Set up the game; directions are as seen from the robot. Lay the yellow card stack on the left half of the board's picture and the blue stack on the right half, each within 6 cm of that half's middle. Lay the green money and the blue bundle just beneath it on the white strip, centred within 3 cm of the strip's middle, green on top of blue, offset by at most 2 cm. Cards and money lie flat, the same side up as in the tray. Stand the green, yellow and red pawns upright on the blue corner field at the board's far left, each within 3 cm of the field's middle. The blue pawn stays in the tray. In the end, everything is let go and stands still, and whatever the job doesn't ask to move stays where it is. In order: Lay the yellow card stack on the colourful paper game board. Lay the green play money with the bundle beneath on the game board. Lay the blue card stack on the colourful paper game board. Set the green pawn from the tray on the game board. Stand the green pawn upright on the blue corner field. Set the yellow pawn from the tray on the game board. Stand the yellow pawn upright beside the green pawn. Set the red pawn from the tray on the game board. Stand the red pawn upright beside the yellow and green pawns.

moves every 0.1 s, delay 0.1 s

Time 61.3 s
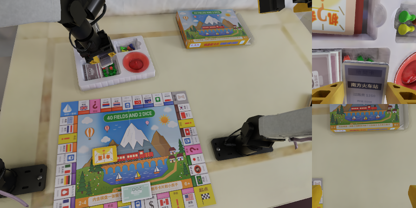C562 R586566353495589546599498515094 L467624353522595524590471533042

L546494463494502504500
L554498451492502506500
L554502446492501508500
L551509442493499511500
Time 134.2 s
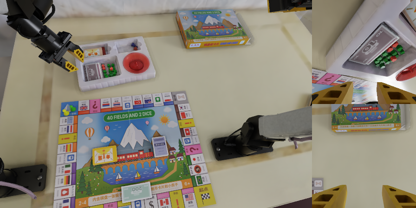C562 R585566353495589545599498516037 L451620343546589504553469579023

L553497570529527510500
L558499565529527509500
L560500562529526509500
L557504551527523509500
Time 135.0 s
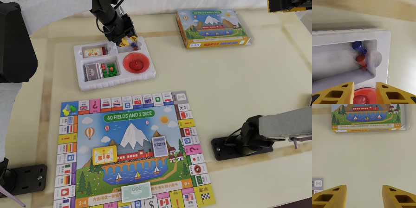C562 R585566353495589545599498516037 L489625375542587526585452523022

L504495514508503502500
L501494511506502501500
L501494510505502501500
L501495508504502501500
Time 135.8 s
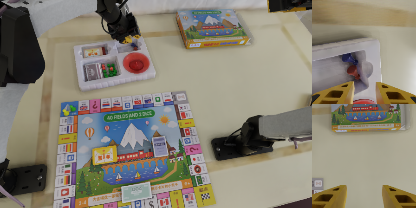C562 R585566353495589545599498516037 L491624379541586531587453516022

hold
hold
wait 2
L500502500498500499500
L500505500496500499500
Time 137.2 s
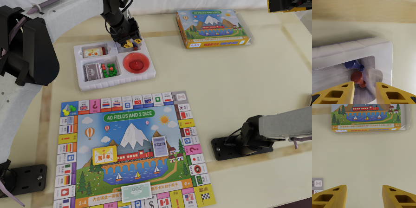C562 R585566353495589545599498516037 L492631379540589523588456519022

L496508498496500498500
L496508498496500498500
L496509497496500499500
L495511497495500499500
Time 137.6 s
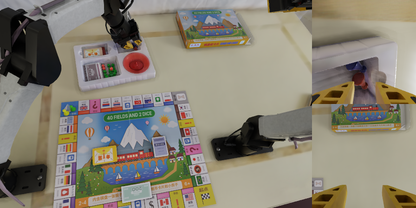C562 R585566353495589545599498516037 L492632379540589522588456519022

L495511497496499499500
L495509497496499499500
L495506497496499499500
L495506496496499499500
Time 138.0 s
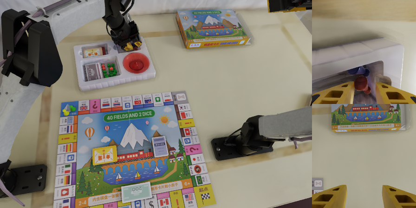C562 R585566353495589545599498516037 L492634379540589521588456519022

L495506496496499499500
L495506496496499499500
L495506496496499499500
L494506496496499499500
L495506496496499499500
L497503498497499499500
hold
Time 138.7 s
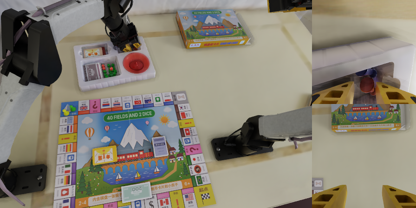C562 R585566353495589545599498516037 L491636378540590519588457521022

hold
hold
hold
hold
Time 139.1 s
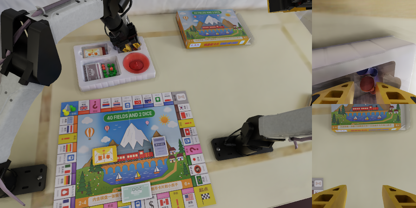C562 R585566353495589545599498516037 L491636378541590518587456521022

hold
hold
hold
L500498501501501500495
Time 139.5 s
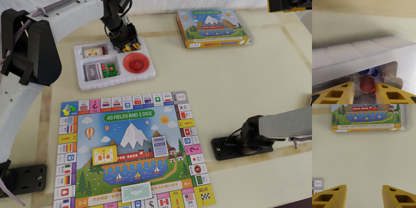C562 R585566353495589545599498516037 L491636378540590517587456522022

L500498501501500500495
L500499501501501500492
L500499500501501500493
L500499500501501500494
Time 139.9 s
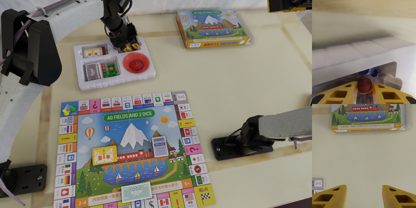C562 R585566353495589545599498516037 L491636378541590517587456522015

L500499500500500500495
L500499500500500500495
L501491501502501499506
L501484502503500499500
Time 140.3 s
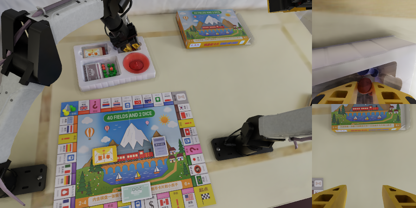C562 R585566353495589545599498516037 L491636378541590517587456522015

L502474503505500498500
L502463505507500497500
L502459505507501497500
L503455505508500496500
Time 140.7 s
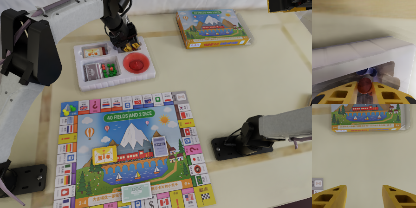C562 R585566353495589545599498516037 L491635378541589518587456522015

L502460505507500497500
L502465504507500497500
L501471503505500497500
L501474502505500498500
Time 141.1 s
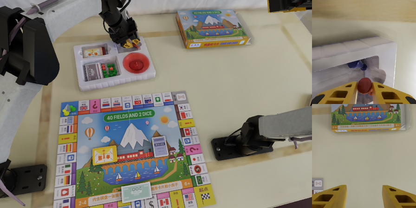C562 R585566353495589545599498516037 L491631379542588520587454520015

L500477501504500498500
L500478501504500498500
L501480501503500499500
L500488500
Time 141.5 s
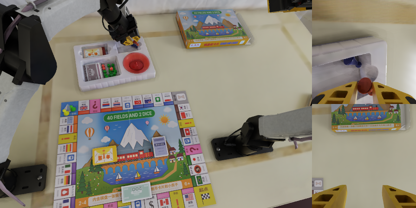C562 R585566353495589545599498516037 L491626380544587523586452519015

L500497500
hold
hold
hold
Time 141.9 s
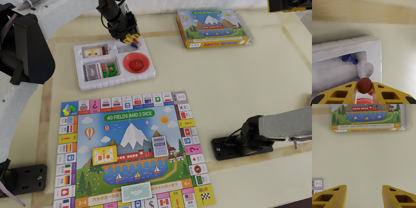C562 R585566353495589545599498516037 L491625379544587524586452519015

hold
hold
L500503500
L500503500
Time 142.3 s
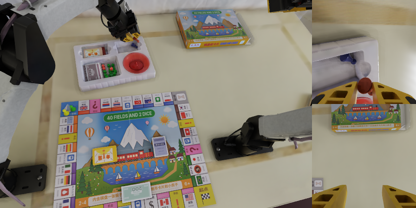C562 R585566353495589545599498516037 L492623380544586524585451518015

L500504500
L500505500
L499506500
L499506500
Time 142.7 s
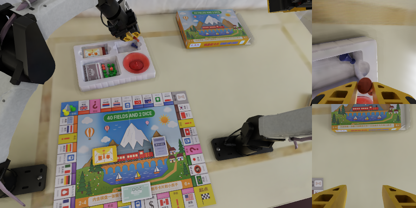C562 R585566353495589545599498516037 L492623380544586525585451518015

L504489492502503499500
L509471484504506498500
L514461465504511498500
L524449449506516497500
L529457431505521497500
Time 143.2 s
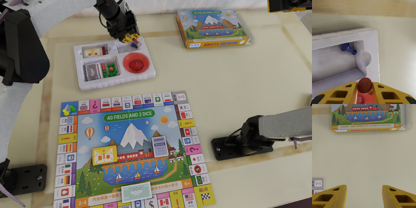C562 R585566353495589545599498516037 L492620374544587523587452514015

L529472420503523498500
L521491414499524499500
L514501413497524500500
L506503412497524500500
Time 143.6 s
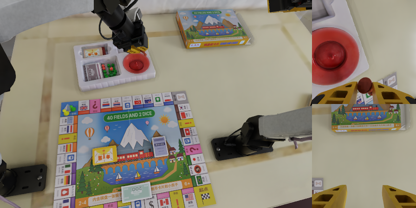C562 R585566353495589545599498516037 L500612350548586514588452493015

L502499412498524499500
L497500413498524499500
L494503414498524498500
L488520419495522500500
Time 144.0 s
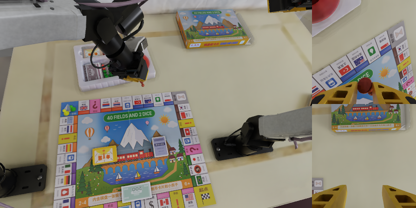C562 R585566353495589545599498516037 L499615322547588500585455474015

L484534423493520502500
L485538441493516503500
L488535455494512502500
L494526474497507499500
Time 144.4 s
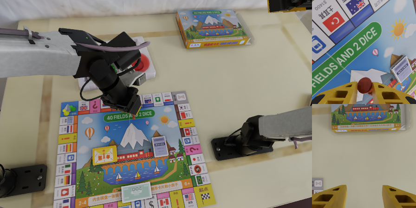C562 R585566353495589545599498516037 L494626301542590486581457461015

L496523483498504498500
L498518488497503498500
L497516488497502499500
L498516488496502500500
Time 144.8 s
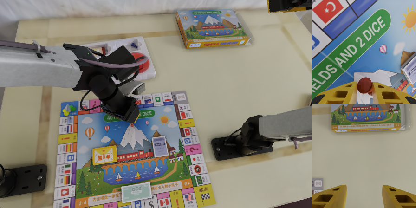C562 R585566353495589545599498516037 L494631298543589486579456457015

L496517488495502501500
L497515488495502501500
L496512488496502501500
L497510488496502501500
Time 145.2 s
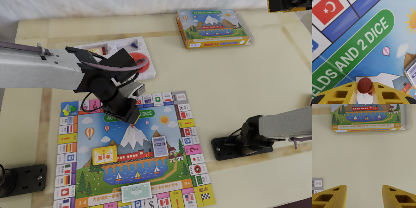C562 R585566353495589545599498516037 L494633298543589486579455457015

L497510488496502501500
L497509489496502501514
L497509488496502501513
L497508490496502500507
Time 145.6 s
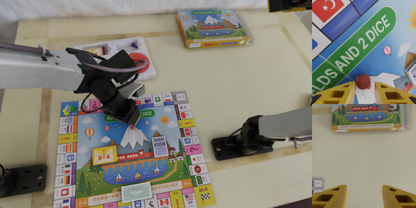C562 R585566353495589545599498516037 L493634297543589485579455457023

L499505493
L500502497
hold
hold
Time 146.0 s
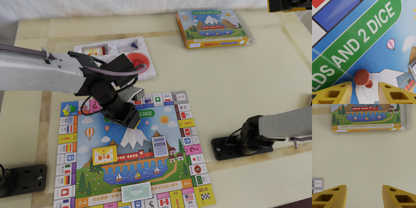C562 R585566353495589545599498516037 L493636295542589482578454457027

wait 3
L503483503504499496500
L506467506508499492500
L507462506512496492500
L508461505516493493500
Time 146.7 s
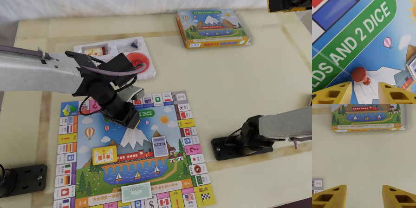C562 R585566353495589545599498516037 L493635295543588482577453457027

L503476502519485499500
L498489501522478505500
L494499502526470509500
L492502506530465511500
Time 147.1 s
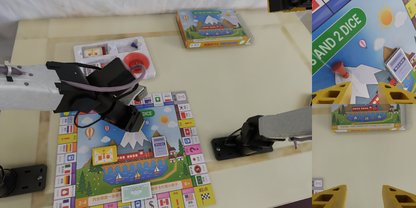C562 R585566353495589545599498516037 L497627292549587503578458453027

L490500511535460510500
L490495516539458507500
L490495519541457505500
L488498520542457504500
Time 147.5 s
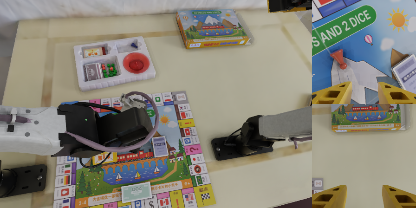C562 R585566353495589545599498516037 L497631287533585540592481466027

L492493520541461502500
L501483519541465496500
L506478517535473491500
L509478515529479488500
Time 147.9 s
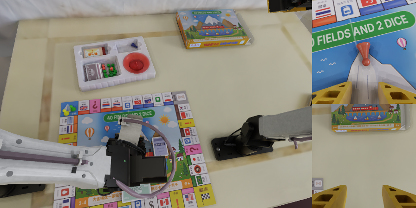C562 R585566353495589545599498516037 L493637288503569572600503493027

L508478513521487489500
L509480511515492489500
L508481508511496491500
L507483507509497494500
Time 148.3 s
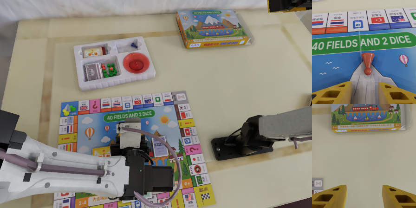C562 R585566353495589545599498516037 L493635290496557582600498505027

L507485506508498495500
L508485505507499496500
L506489504506499497500
L503492503504500499500
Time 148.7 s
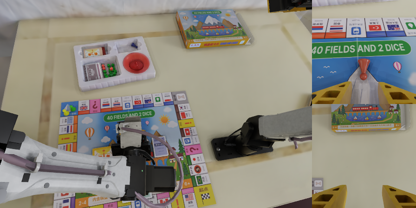C562 R585566353495589545599498516037 L494633291497554584600494507027

L501496502
hold
hold
hold
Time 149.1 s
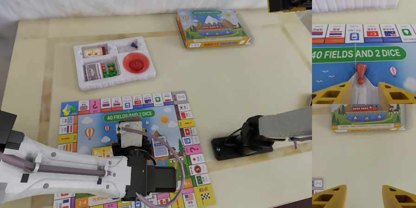C562 R585566353495589545599498516037 L495631291498551586599493507027

hold
L498504505499500501500
L497507509499500502500
L496507510499500503500
L492510511499499506500
L490512511499499506500
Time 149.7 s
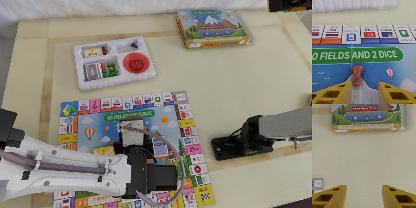C562 R585566353495589545599498516037 L496631293498551586599492506027

L491512511499500506500
L491510510499500505500
L490510508499500506500
L489512506499500506500
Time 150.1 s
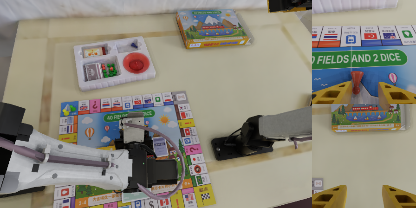C562 R585566353495589545599498516037 L496633295497551586600494507027

L489514505499500506500
L488512504499499506500
L489510504499499505500
L490507504499499504500
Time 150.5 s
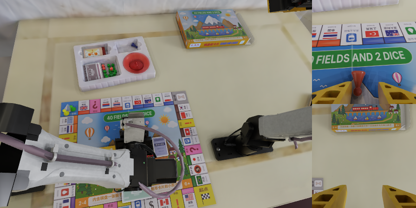C562 R585566353495589545599498516037 L495635295496551586600497506027

L491506504499499503500
L491506504499499503500
L491506504499499503500
L492505503499499503500
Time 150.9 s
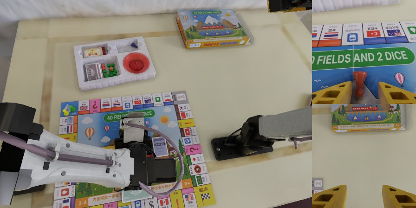C562 R585566353495589545599498516037 L494636296495551586600498507027

L495504501
L498502500
L499502499
hold
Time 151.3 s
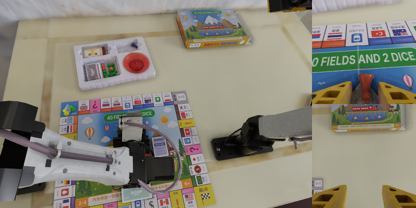C562 R585566353495589545599498516037 L493636296494551586600500507027

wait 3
L500500499500500500495
L500500500500500499495
L500500500500500499492
L499500500500500500492
L500499500500500500492
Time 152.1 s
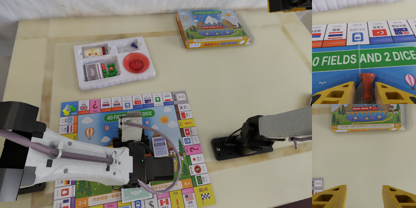C562 R585566353495589545599498516037 L493637296494551586600500507018

L501499500500500500493
L501499500500500499494
L501499500500500499495
L500499500500500500495
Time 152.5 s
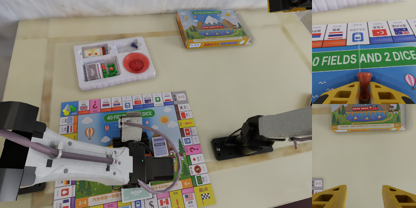C562 R585566353495589545599498516037 L493637296493551586600500507009

L500499500500500500495
L501499500500500500495
L503490500500500496506
L506481500501500493500
L508475500501500491500
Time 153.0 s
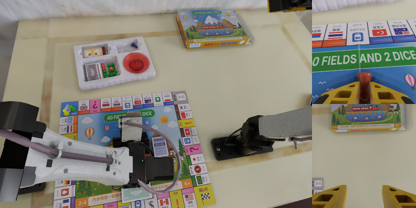C562 R585566353495589545599498516037 L493637296493551586600500507009

L509469501501500489500
L507475500501500491500
L505483500501500494500
L503490500501500496500
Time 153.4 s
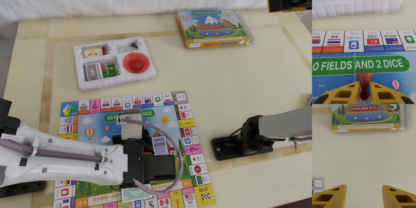C562 R585566353495589545599498516037 L494631296497551586600493507009

L503491500500500497500
L502491500500500497500
L503491500500500497500
L502492500
L502494500
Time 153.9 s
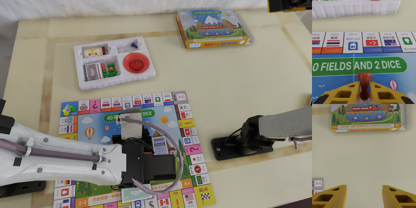C562 R585566353495589545599498516037 L495630296498551586599492507009

L501497500
hold
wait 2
L494488506497497497500
L488476513493494494500
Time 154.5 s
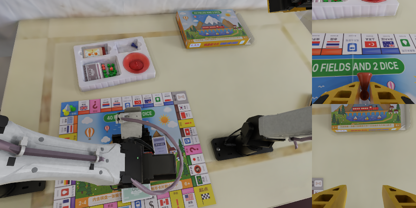C562 R585566353495589545599498516037 L495629296499551586599490507009

L472470524485488493500
L460472531478484494500
L453486529471481493500
L453496523466481490500
